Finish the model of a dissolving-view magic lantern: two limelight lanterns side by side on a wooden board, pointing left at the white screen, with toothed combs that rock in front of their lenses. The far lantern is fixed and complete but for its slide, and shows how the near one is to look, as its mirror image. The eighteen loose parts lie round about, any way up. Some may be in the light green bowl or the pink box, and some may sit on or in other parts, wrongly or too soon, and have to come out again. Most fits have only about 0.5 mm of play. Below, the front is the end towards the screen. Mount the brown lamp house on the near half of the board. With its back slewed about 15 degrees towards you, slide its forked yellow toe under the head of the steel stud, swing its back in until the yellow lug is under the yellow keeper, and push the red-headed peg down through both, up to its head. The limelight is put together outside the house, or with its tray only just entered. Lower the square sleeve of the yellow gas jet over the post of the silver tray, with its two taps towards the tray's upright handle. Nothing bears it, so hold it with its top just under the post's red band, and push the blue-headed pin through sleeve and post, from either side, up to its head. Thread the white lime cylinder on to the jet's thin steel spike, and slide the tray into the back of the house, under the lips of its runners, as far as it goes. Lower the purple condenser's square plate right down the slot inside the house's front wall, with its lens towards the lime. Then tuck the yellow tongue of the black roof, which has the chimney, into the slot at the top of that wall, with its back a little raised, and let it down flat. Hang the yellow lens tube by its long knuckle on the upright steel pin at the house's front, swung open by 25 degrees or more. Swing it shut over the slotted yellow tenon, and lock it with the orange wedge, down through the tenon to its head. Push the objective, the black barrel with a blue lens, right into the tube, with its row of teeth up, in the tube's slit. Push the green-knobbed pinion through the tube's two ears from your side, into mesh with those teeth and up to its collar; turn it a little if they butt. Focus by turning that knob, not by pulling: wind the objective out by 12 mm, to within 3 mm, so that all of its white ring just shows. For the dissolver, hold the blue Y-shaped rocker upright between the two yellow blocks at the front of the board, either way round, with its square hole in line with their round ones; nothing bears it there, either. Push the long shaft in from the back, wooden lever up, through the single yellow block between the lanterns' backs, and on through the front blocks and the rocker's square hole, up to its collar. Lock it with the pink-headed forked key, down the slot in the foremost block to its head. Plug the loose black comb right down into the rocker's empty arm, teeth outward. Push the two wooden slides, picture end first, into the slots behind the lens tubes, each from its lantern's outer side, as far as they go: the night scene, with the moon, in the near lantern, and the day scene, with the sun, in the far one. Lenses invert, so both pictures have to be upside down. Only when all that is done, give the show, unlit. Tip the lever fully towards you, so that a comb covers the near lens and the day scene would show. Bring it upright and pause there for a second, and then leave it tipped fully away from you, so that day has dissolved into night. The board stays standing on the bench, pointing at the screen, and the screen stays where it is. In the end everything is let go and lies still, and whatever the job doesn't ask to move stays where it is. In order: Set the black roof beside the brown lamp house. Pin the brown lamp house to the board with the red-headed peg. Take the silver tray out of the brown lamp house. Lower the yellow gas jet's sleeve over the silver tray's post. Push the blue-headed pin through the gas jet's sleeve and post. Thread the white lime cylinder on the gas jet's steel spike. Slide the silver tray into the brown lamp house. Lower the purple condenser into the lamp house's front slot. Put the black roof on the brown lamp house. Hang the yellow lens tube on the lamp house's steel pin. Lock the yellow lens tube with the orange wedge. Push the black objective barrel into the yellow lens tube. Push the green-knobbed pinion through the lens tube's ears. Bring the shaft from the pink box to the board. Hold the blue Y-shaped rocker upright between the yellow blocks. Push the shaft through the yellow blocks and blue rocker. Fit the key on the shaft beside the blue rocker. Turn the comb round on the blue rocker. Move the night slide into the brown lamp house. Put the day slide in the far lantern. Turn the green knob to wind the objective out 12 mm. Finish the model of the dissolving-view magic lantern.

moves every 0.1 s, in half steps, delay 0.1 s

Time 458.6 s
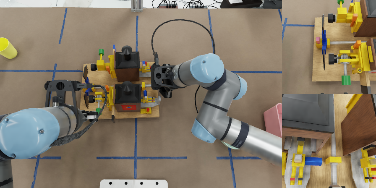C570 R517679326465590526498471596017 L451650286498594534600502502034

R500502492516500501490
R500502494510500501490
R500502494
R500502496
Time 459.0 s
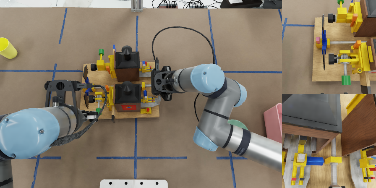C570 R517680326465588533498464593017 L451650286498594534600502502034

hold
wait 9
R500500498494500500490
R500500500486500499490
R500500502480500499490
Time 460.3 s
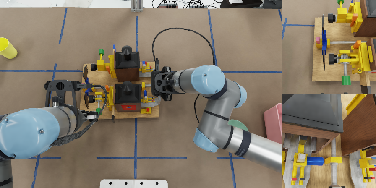C570 R517680325465587533498464593017 L451650286498594534600502502034

R500498506476500499490
R500498506474500500490
R500498506474500500490
R500498506476500499490
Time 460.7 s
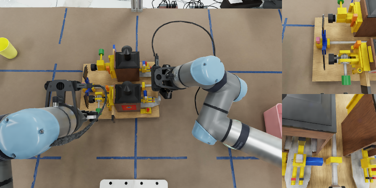C570 R517679326465590525498472596017 L451650286498594534600502502034

R500498506476500499490
R500498506478500499490
R500500506478500499490
R500500506478500499490
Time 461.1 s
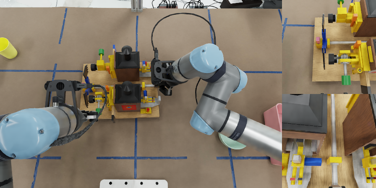C570 R517679327465592516498482598017 L451650286498594534600502502034

R500500504480500499490
R500500504480500499490
R500500504480500499490
R500500506480500499490
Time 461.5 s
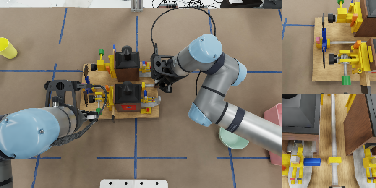C570 R517679328465593508498490599017 L451650286498594534600502502034

R500500506478500499490
R500500504482500499490
R500500504486500499490
R500500502492500498490
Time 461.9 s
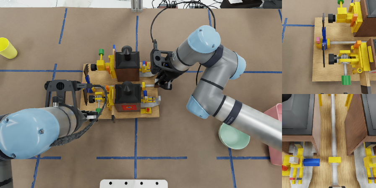C570 R517679328465594501498498600017 L451650286498594534600502502034

hold
hold
hold
hold
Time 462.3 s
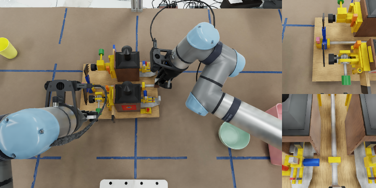C570 R517679328466594498498501600017 L451650286498594534600502502034

hold
hold
hold
hold
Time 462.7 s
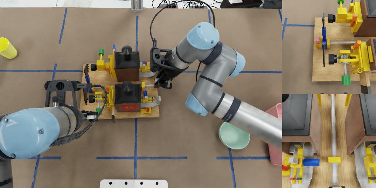C570 R517679328466594498498501600017 L451650286498594534600502502034

hold
hold
hold
hold
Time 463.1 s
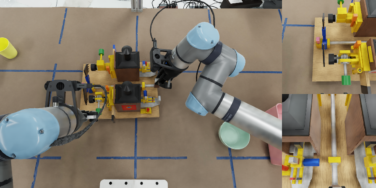C570 R517679328466594498498501600017 L451650286498594534600502502034

hold
hold
hold
hold
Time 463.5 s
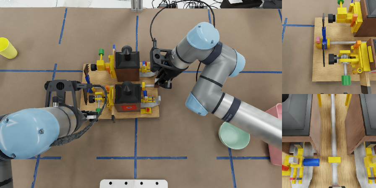C570 R517679328466594498498501600017 L451650286498594534600502502034

R500500502492500500490
R500500504484500501490
R500500504484500501490
R500500504482500499490
R500500506480500499490
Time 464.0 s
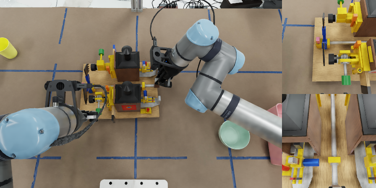C570 R517679329466594494498505600017 L451650286498594534600502502034

R500500504482500499490
R500500504480500499490
R500500504480500499490
R500500506480500499490
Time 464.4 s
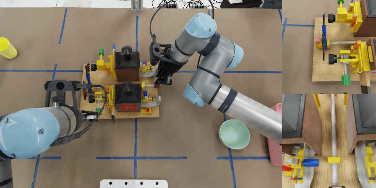C570 R517679329466593487498513599017 L451650286498594534600502502034

R500500506480500499490
R500500506480500499490
R500502506480500499490
R500502506480500499490
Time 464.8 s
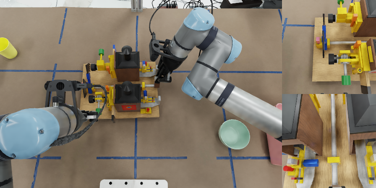C570 R517679330466592479498521598017 L451650286498594534600502502034

R500502506478500499490
R500502506478500499490
R500502506478500499490
R500502504484500501490
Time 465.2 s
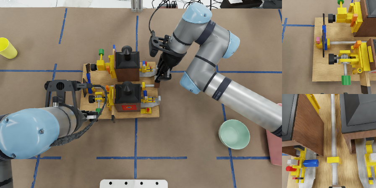C570 R517680331467590471498530595017 L451650286498594534600502502034

R500500502488500501490
R500500502494500500490
hold
hold
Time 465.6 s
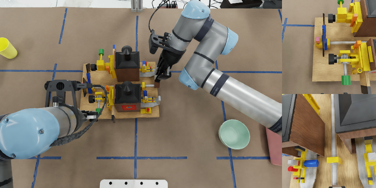C570 R517680331467588467498535594017 L451650286498594534600502502034

hold
hold
hold
R500500500500500500514
R500498500500500500514
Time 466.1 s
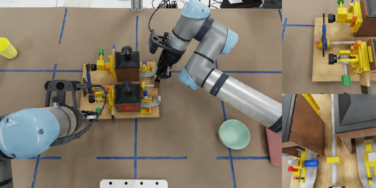C570 R517680331467588466498535594017 L451650286498594534600502502034

R500500500500500500514
R500500500500500500514
R500498500500500500511
hold
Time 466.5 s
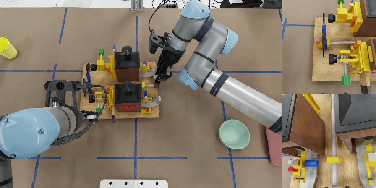C570 R516680331467588466498535594031 L451650286498594534600502502034

hold
R509476510
R517454519
R526432527
R532418534
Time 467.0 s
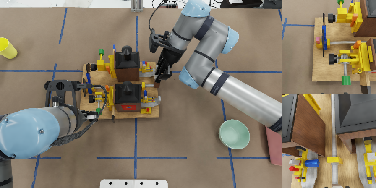C570 R517678332467588466498535594031 L451650286498594534600502502034

R547404513
R560394494
R570390472
R575390453
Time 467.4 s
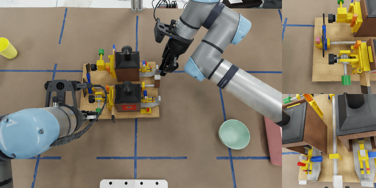C570 R521668334467588466498535594031 L451650286498594534600502502034

R560418458
R542444469
R527468482
R515484491
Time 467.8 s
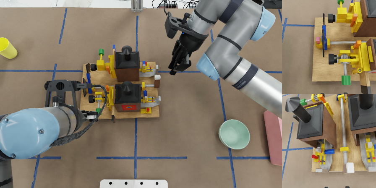C570 R529656329467588466498535594031 L451650286498594534600502502034

R510492497
R506496500
hold
hold
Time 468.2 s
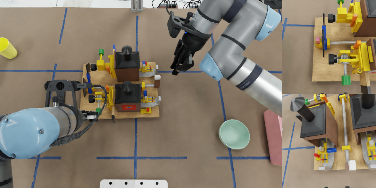C570 R530655328467588466498535594031 L451650286498594534600502502034

hold
hold
hold
hold
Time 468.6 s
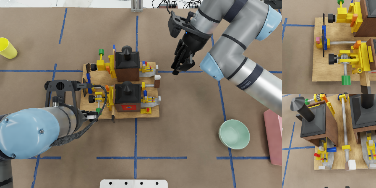C570 R530654328467588466498535594031 L451650286498594534600502502034

hold
hold
hold
hold
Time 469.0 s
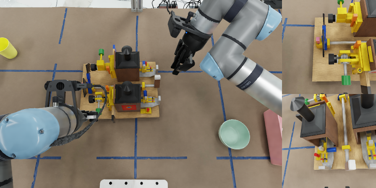C570 R530655329467588466498535594031 L451650286498594534600502502034

hold
hold
hold
hold
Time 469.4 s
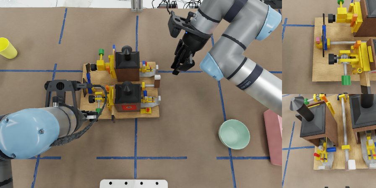C570 R531655329467588466498535594031 L451650286498594534600502502034

done
